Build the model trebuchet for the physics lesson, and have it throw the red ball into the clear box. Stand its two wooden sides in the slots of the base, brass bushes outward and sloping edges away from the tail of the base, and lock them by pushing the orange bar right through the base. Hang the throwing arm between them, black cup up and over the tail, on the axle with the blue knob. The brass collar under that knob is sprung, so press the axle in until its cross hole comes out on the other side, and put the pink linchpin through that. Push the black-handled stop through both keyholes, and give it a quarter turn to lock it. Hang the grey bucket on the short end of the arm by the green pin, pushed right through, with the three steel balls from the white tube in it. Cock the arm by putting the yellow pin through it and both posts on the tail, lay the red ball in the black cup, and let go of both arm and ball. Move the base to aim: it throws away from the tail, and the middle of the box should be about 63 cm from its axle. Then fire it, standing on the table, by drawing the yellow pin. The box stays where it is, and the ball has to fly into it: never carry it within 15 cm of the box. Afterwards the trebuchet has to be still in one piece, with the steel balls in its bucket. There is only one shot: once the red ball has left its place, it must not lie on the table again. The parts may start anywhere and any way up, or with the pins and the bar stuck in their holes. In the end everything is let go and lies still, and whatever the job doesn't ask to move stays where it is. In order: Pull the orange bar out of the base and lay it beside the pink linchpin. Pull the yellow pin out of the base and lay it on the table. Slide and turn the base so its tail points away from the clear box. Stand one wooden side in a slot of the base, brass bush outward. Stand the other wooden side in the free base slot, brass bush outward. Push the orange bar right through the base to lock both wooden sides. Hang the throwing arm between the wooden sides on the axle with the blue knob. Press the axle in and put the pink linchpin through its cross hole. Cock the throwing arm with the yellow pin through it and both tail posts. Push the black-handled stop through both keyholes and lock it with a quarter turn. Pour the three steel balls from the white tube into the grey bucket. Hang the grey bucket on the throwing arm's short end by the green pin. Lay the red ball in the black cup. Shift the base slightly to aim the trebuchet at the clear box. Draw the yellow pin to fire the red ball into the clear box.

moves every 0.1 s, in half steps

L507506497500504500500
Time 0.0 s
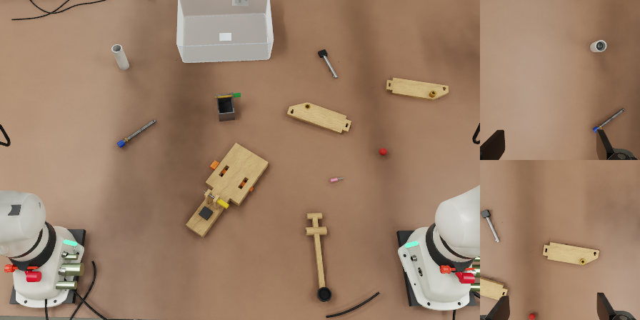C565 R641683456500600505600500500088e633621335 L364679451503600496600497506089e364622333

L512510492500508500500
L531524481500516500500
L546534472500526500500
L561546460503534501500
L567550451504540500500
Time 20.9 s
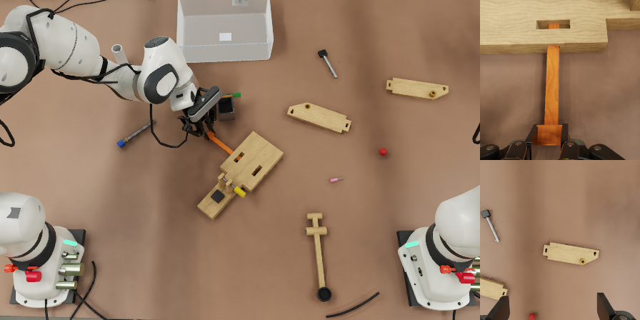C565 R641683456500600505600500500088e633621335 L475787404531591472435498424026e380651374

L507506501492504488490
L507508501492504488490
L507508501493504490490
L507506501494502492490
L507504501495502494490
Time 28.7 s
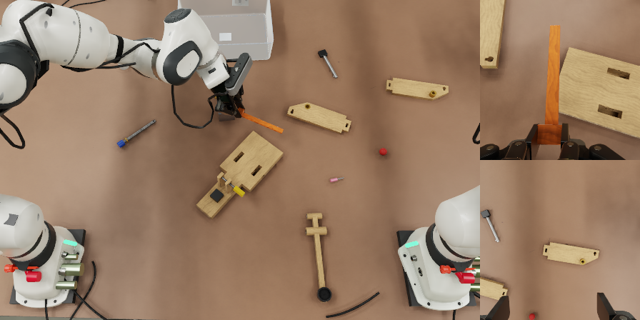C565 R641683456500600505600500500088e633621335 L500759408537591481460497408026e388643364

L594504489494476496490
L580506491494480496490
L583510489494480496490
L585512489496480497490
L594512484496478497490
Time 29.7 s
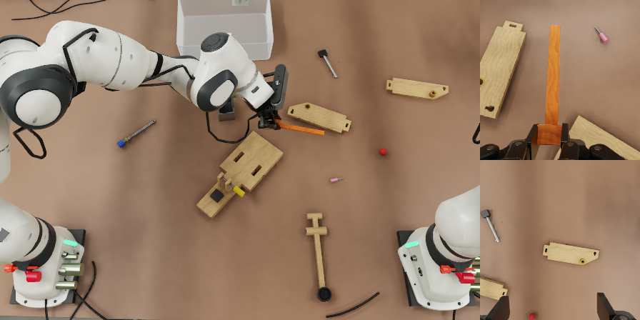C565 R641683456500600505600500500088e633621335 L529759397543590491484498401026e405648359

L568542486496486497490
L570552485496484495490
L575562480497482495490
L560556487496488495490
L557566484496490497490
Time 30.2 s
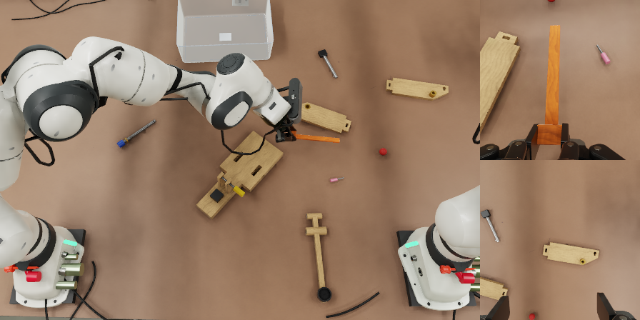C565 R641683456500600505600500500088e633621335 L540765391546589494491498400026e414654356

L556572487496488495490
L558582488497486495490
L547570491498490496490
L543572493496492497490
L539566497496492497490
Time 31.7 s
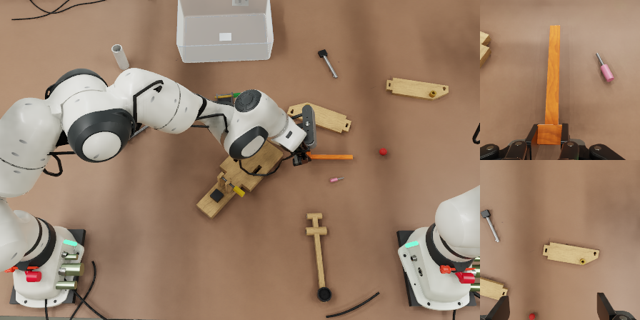C565 R641683456500600505600500500088e633621335 L553783383550587498499498400026e426669354

L506538513
L505532511
L505530511
L503528512
L503526512
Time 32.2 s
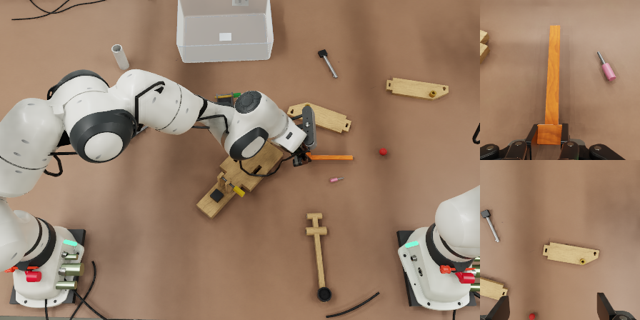C565 R641683456500600505600500500088e633621335 L553785383550587498499498400026e427670354

L503526512
L502524510
L503518505
L502508504
hold
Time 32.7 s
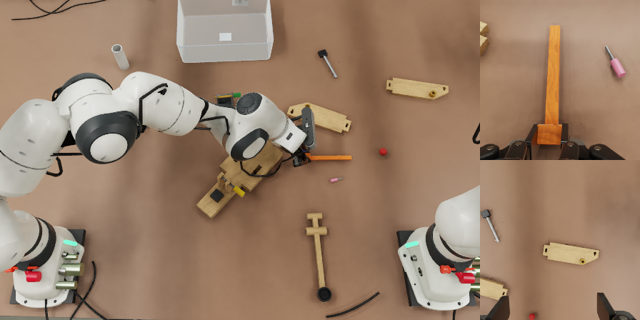C565 R641683456500600505600500500088e633621335 L553789385550587498500497400026e428673355

L500494500
L499494498
L498496496
L496498495
L496498495
L496498495
L496498495
L495498498
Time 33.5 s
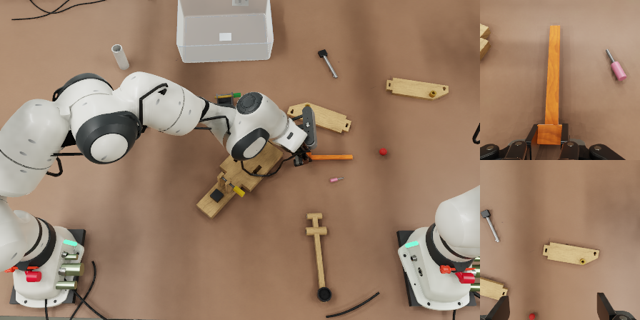C565 R641683456500600505600500500088e633621335 L554788385550586498500497400026e428673355

L495498498
L495498498
L495500498500500500518
L495500498500500500518
L495500498500500500518
L495500498500500500510
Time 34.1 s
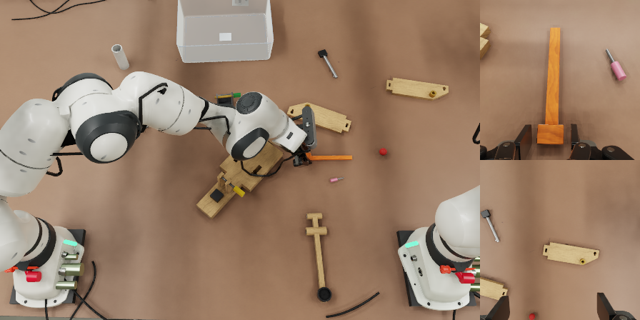C565 R641683456500600505600500500088e633621335 L554788385550586498501497400043e427673355

L495498498
L497498499
hold
hold
hold
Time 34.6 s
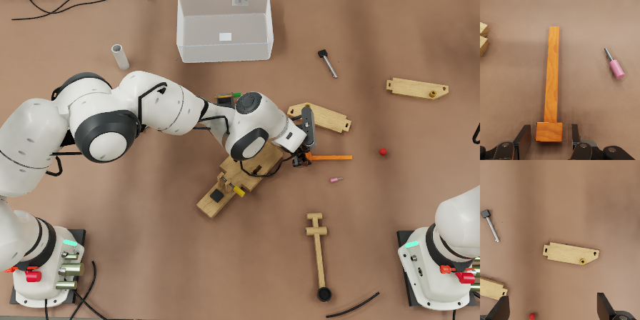C565 R641683456500600505600500500088e633621335 L553788384550587497500497400044e427673355

hold
hold
hold
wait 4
L496496502
L494490501
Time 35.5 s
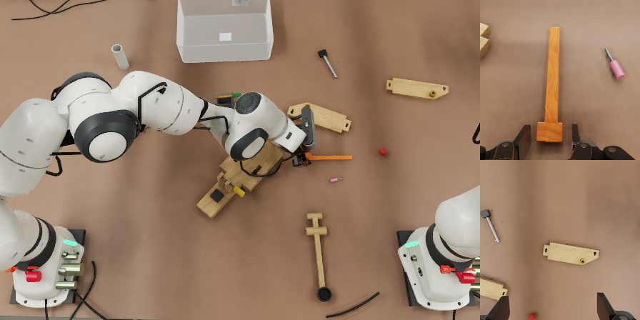C565 R641683456500600505600500500088e633621335 L553788385550586498501497400044e427672355

L485474501
L478460499
L469432495496498502500
L462410489493494503500
L458388480487486506500
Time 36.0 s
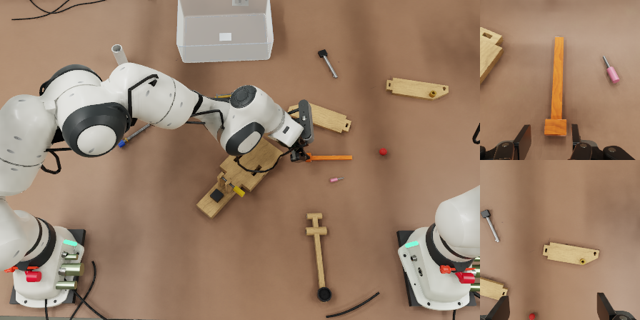C565 R641683456500600505600500500088e633621335 L551779386551586499502497400044e423665355

L456374472480480509500
L457364461473472513500
L460360453469466514500
L460370448466460516500
L461384445466458516500
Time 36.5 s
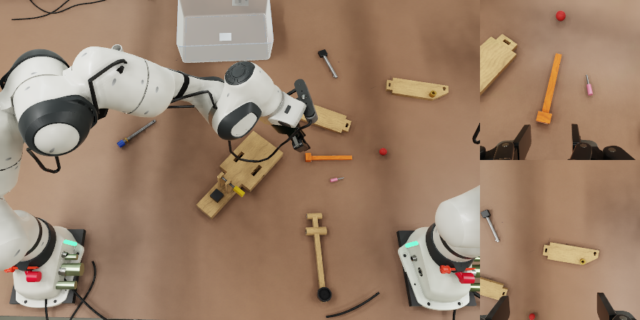C565 R641683456500600505600500500088e633621335 L546756381548588495518485403044e415649349

L462410447466456518500
L465430450466454518500
L466454452468452517500
L469468453468452517500
L469482453470452516500
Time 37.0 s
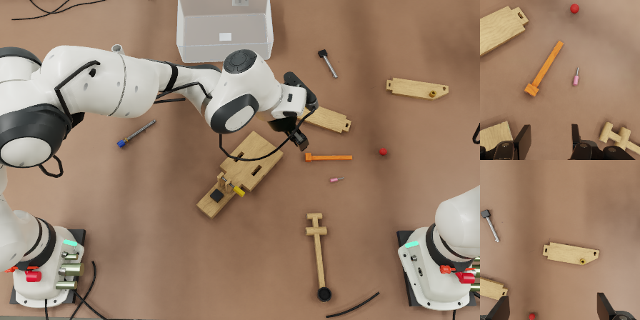C565 R641683456500600505600500500088e633621335 L539743373540591491549471418044e410639339

L469488453470452516500
L468490455472450515500
L468490455473450517500
L466490456475450516500
L466488456475450516500
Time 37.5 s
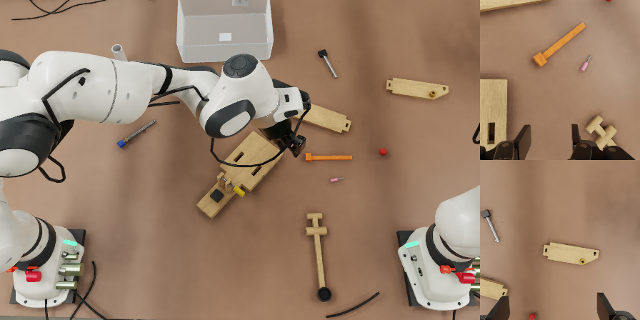C565 R641683456500600505600500500088e633621335 L533743367534594490575467443044e407635334

L464488457477450517500
L463488458479450516500
L463486458482450517500
L461488459482450517500
L458488462484450518500
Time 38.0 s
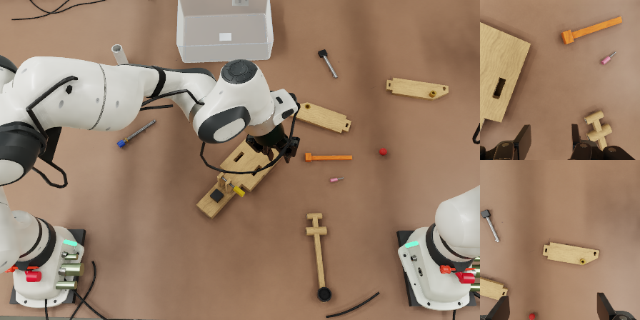C565 R641683456500600505600500500088e633621335 L527743362528595488591470471044e405632330

L457488465486450518500
L454488468489450519500
L453488471491450519500
L454488473493450519500
L452488474495450518500
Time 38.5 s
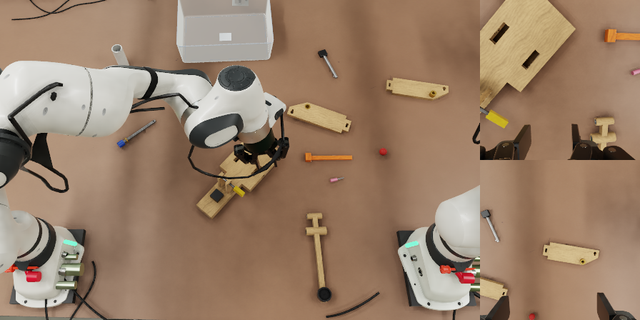C565 R641683456500600505600500500088e633621335 L517744358520597490598481508044e401629326

L452490474495450518500
L451494476498450519500
L450500479500450518500
L450504479500450518500
L450510479501450517500
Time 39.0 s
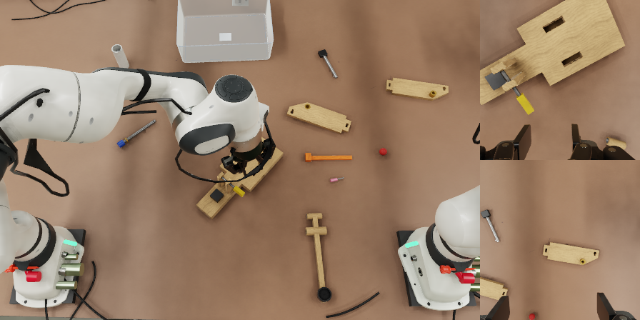C565 R641683456500600505600500500088e633621335 L507746355512599493591492540044e397627323

L451514481503450516500
L466508485503464512500
L472506487502470510500
L475504490503472507500
L475502490503474507500
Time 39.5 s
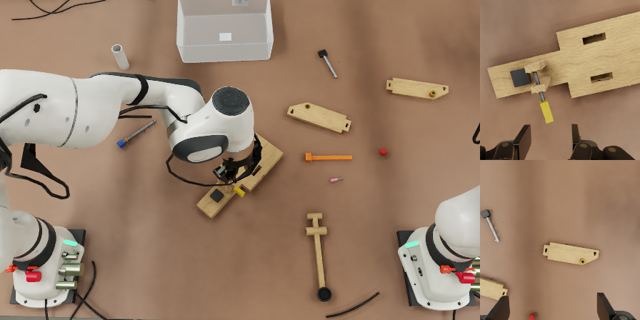C565 R641683456500600505600500500088e633621335 L499750353506600496579498561044e396626322

L482498491503480507500
L487496491503484505500
L491494491503486505500
L491496491503486505500
L491496491504486505500
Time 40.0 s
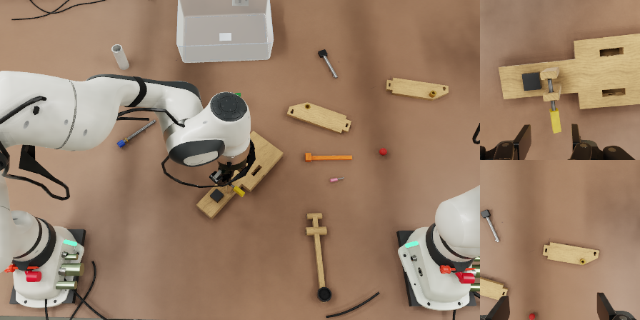C565 R641683456500600505600500500088e633621335 L496752353503600498571499570044e395626321

L491494491504488505500
L494494492504488505500
L498490492504492503500
L504488494
L506486493
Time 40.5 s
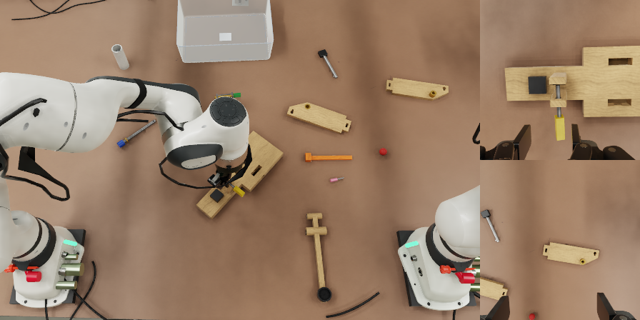C565 R641683456500600505600500500088e633621335 L493754353501600499566500575044e395625321

L508484494
L508484494
L508484494
L508486494
L507490497
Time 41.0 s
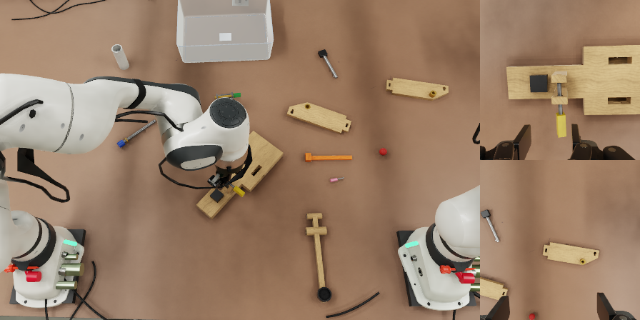C565 R641683456500600505600500500088e633621335 L494752352501600500566499575044e394625320

L507494501
L506498504
L506502504
L505504502
L504504500
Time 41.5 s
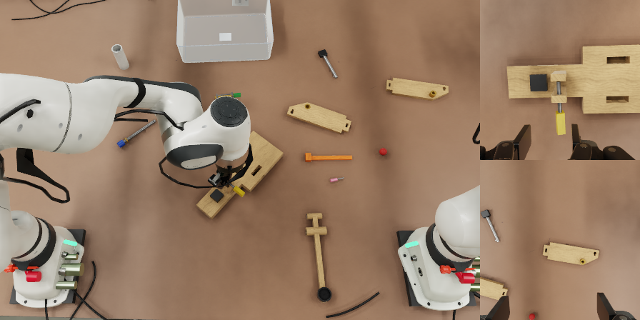C565 R641683456500600505600500500088e633621335 L494751352501600500566499575044e394625320

L504506500
L504506500
L503506501
L503506501
L503504501
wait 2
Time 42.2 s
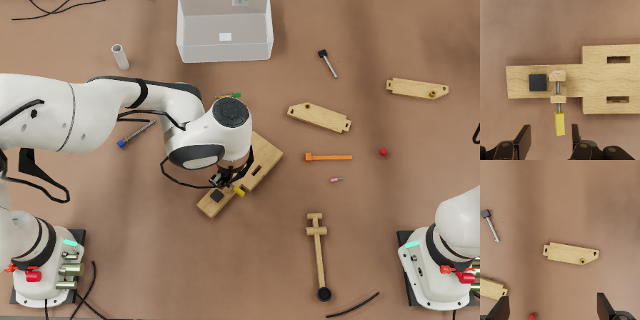C565 R641683456500600505600500500088e633621335 L494752352500600500566500575044e395625320

hold
hold
hold
L503508496500500500489
L505518496501500502489
L511542490504500503492
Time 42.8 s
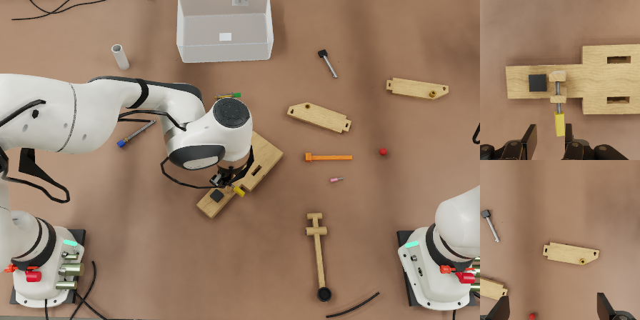C565 R641683456500600505600500500088e633621335 L494753352500600500567500575032e396626320

L518558487504498505500
L523556487504498505500
L525556488505496502500
L523550493
L520542495
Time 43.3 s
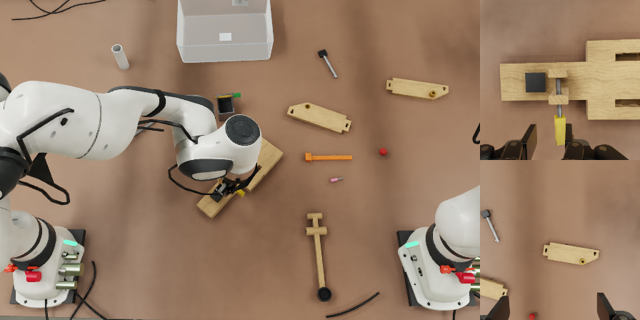C565 R641683456500600505600500500088e633621335 L496762350496600503566501575032e403629321

L516534497504498498500
L514528498
L513522499
L511522499
L509522500
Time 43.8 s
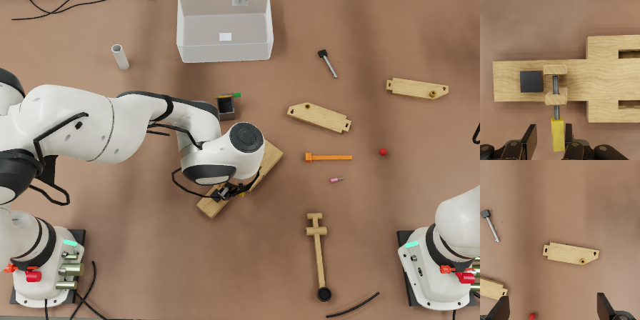C565 R641683456500600505600500500088e633621335 L497767349495600504566501575032e406631322

L509516500
L509516500
L509516500
L509512500
L507508501
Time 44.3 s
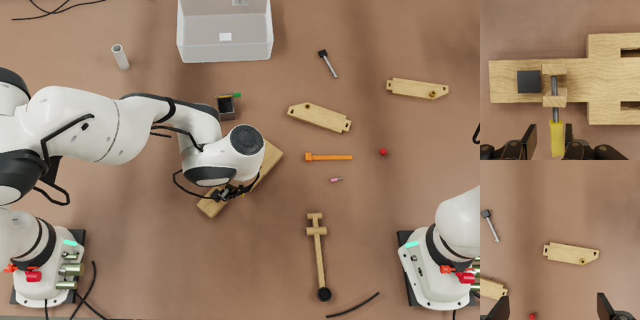C565 R641683456500600505600500500088e633621335 L497769349495600504566501575032e407632322

L507506501
L507504501
L507502501
L507502501
L504504500
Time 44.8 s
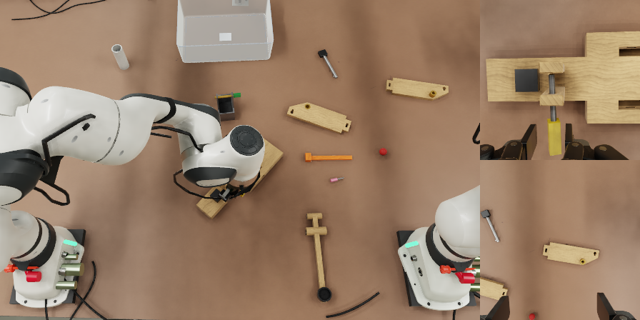C565 R641683456500600505600500500088e633621335 L498769350496600504566500575032e408632322

hold
hold
hold
hold
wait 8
L500496500
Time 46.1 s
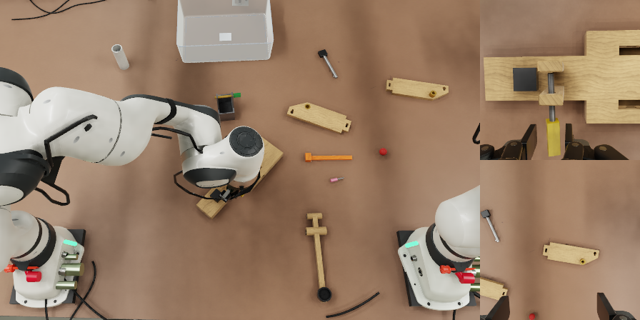C565 R641683456500600505600500500088e633621335 L498770350496600504565499576032e408633323

L500496500500500500468
L500496500500500500468
L500496500500500500472
L500496500500500500482
L497496499500500500488
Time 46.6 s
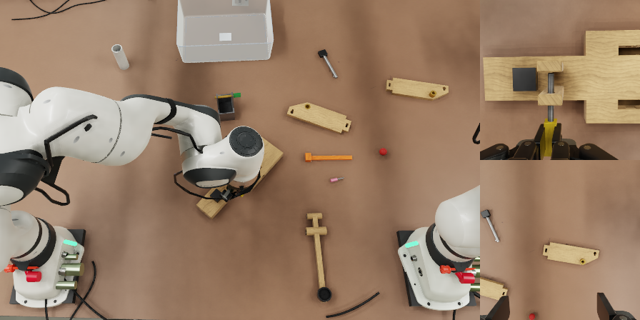C565 R641683456500600505600500500088e633621335 L498770350496600504566499576012e408633323

L497496499500500500489
L497496499500500500489
L497496499
L497496499
L497496499
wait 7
L498498496
L498498496502498499490
L499496494499500498490
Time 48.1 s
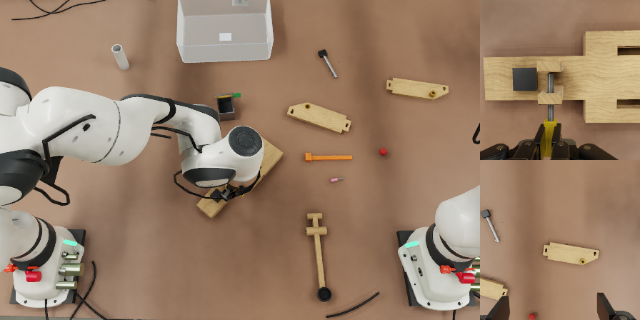C565 R641683456500600505600500500088e633621335 L498770350497600505565499576012e408632322

L502496490497502495490
L503496488499504498490
L506498484501508502490
L511498481502504504490
L515500480503500505490
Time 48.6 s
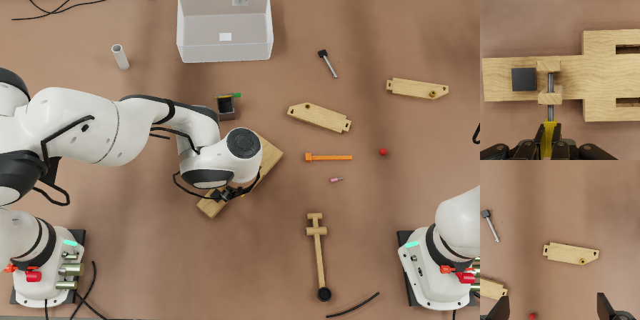C565 R641683456500600505600500500088e633621335 L498770350498600506567497574012e407632322

L520498477499496503490
L526498475498494501490
L528498469496498500490
L530498466493500499490
L528500469493502499490
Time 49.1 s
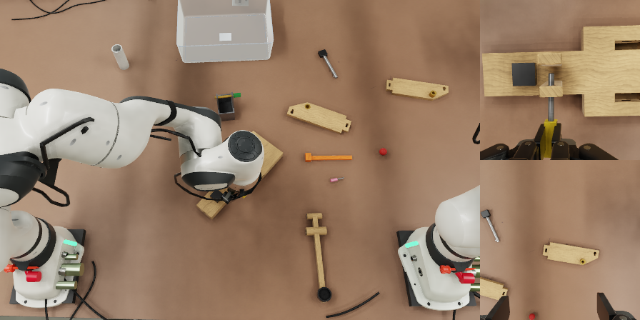C565 R641683456500600505600500500088e633621335 L499769348499600507566496575012e407632322

L529502468494502501490
L529504468495504503490
L530504466497504504490
L534504464497502504490
L538504462497498504490
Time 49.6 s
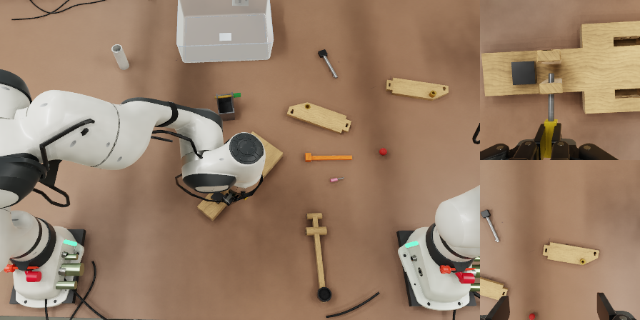C565 R641683456500600505600500500088e633621335 L500769347499600507567496574012e408632321

L537504467
L535504470
L532504474
L530504475
L528504476
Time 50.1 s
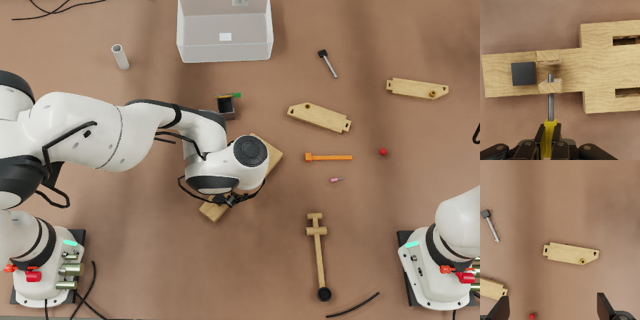C565 R641683456500600505600500500088e633621335 L501769345497600507566497575012e409633321

L529504477
L525504482
L522502485
L518502487
L517502490
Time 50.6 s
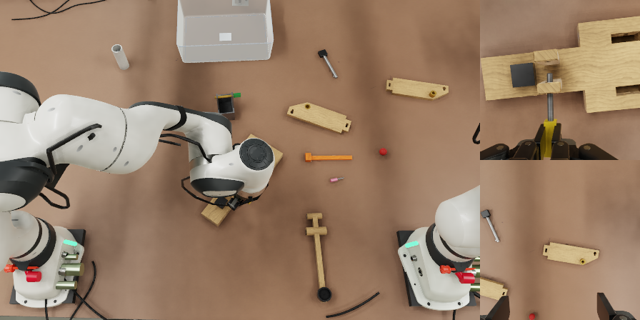C565 R641683456500600505600500500088e633621335 L503769344496600506566498575012e410634321

L515502491
L513500494
L509500496
L509500496
L509500496
L509500496
L509500496
L509500496
L509500496
L509500496
L509500496
L509500496
L504498498499496498490
L496496502502488499490
L497498504503482501490
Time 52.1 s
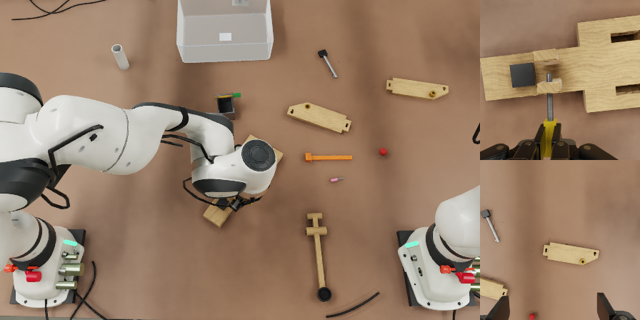C565 R641683456500600505600500500088e633621335 L504769343496600506564497577012e411634321

L499498507503480501490
L499498507500484500490
L499498507498488496490
L495500504498494501490
L496502502502500504490
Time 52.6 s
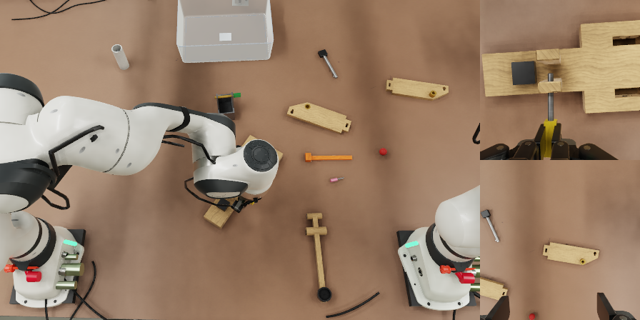C565 R641683456500600505600500500088e633621335 L505769343496600507559497580012e411634321

L498502501501498502490
L503502501498494501490
L503500501499496498490
L504500498497500499490
L507500497500498500490
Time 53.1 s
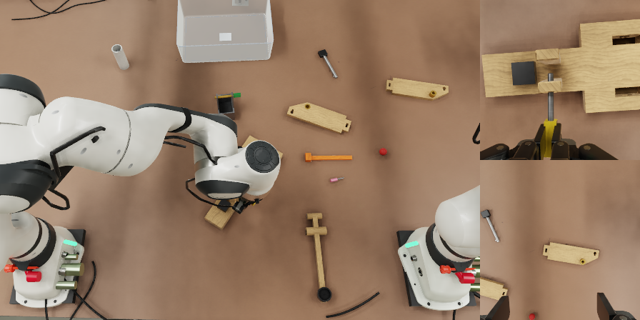C565 R641683456500600505600500500088e633621335 L505769342496600507559497581012e412635320

L513502494501496502490
L516502492
L518500491500498500490
L518500491
L520498491
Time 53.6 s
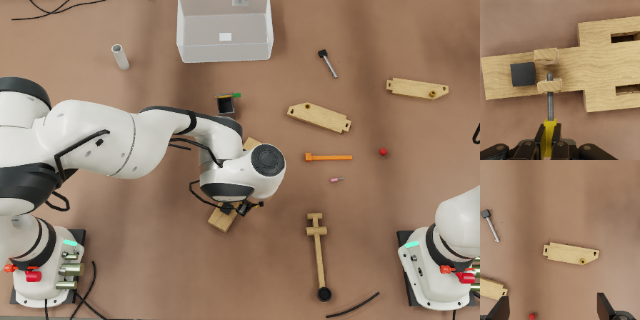C565 R641683456500600505600500500088e633621335 L507769341495600507558497581012e413636320

L518498491
L515498495
L512498497
L510498498
L511498499
L509498500
L509498500
L509498500
L509498500
L509498500
L509498500
L509498500
L509498500
L509498500
R491504495 L509498500
R482508491498502501500 L509498500
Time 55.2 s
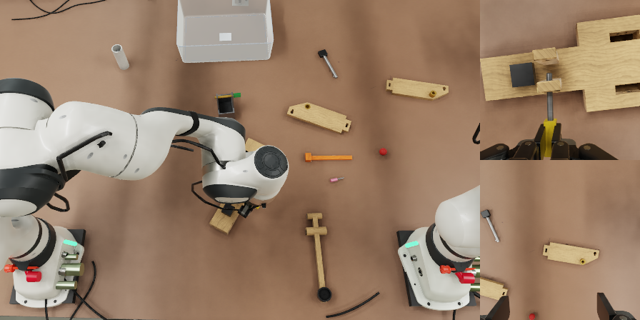C565 R641683456500600505600500500088e633621335 L508769340495600507558497582012e414636320

R461518478496504500500 L509498500
R442528466491508500500 L509498500
R424536452489510501500 L509498500
R417540442489510501500 L509498500
R418538435488510499500 L509498500
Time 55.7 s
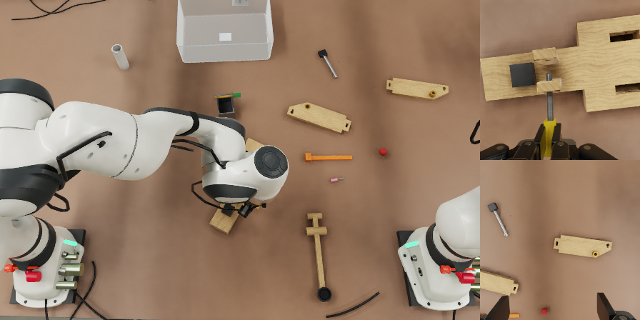C565 R629688452500600500600500496088e631620334 L508769340495600507558497582012e414636320

R422536433488512499500 L509498500
R424536432488512499500 L509498500
R424536432488512499500 L509498500
R445528444491510500500 L509498500
R445528444491510500500 L509498500
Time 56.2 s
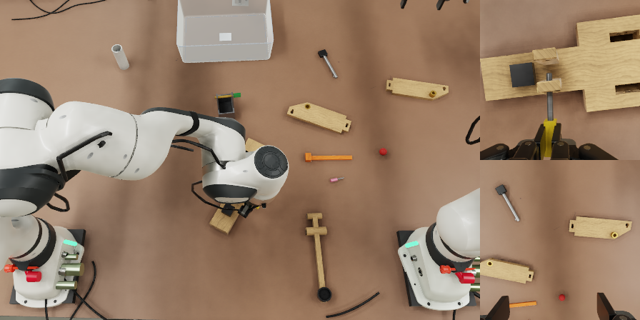C565 R615695444500600494600499491088e629620331 L508769340495600507558497582012e414636320

R440528442490510502500 L509498500
R429532438490512502500 L509498500
R440526447492510502500 L509498500
R437528446490510502500 L509498500
R432528444491512504500 L509498500
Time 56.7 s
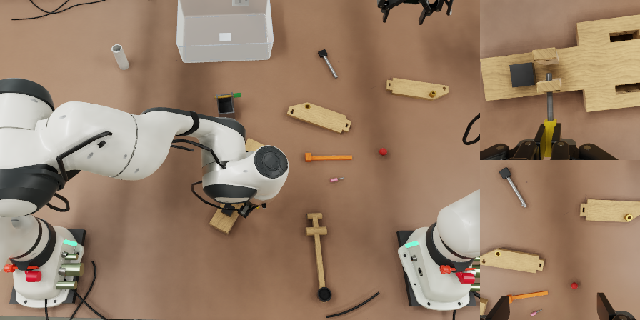C565 R604700437500599489599499487088e628619330 L508769340495600507558497582012e414636320

R425532440489512505500 L509498500
R440526448493510503500 L509498500
R439526449493510503500 L509498500
R433528447493512503500 L509498500
R425534445491514504500 L509498500
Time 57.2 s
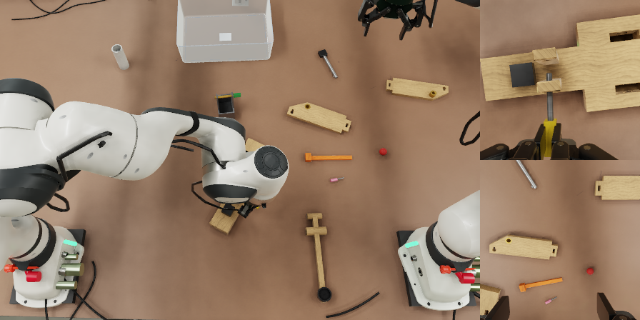C565 R592706430498598483598499482088e626619329 L508769340495600507558497582012e414636320

R438528454493510503500 L509498500
R437530455493510503500 L509498500
R433532456494512505500 L509498500
R423538454494514505500 L509498500
R438532463495512503500 L509498500
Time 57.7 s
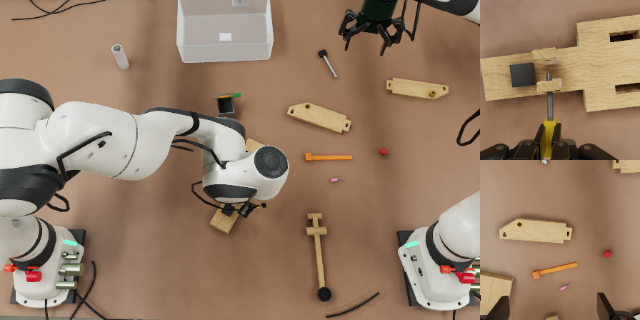C565 R580711422495597477597499477088e625619329 L508769340495600507558497582012e414636320

R436534462495512503500 L509498500
R431536462493512503500 L509498500
R422542457491512504500 L509498500
R437536465493510503500 L509498500
R435538464493512503500 L509498500
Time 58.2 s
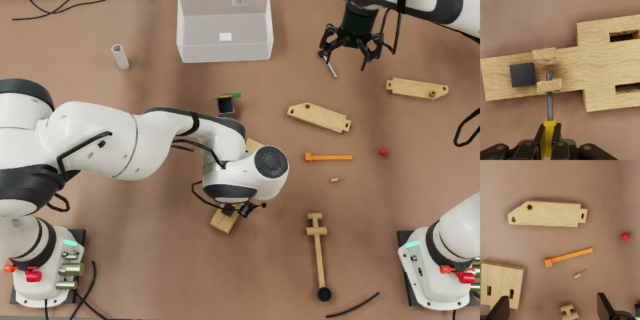C565 R568716415493596473596499473088e622620329 L508769340495600507558497582012e414636320

R430538464493512503500 L509498500
R420542458491514504500 L509498500
R435534466493512503500 L509498500
R435536464493512503500 L509498500
R432538463494512505500 L509498500
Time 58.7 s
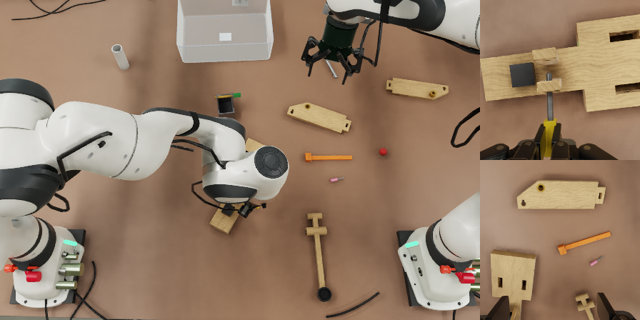C565 R556722408490594468595499468088e620621331 L508769340495600507558497582012e414637320

R425542458492514506500 L509498500
R439536465493512503500 L509498500
R439540465493512503500 L509498500
R435544464493512503500 L509498500
R426550460493514503500 L509498500
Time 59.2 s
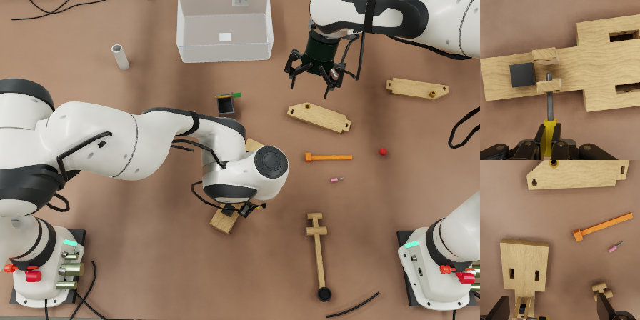C565 R544728402486592465593500464088e617622333 L508769340495600507558497582012e414637320

R440542466495510503500 L509498500
R440548466493510503500 L509498500
R440554466493512503500 L509498500
R434562463493514503500 L509498500
R448552469494512501500 L509498500
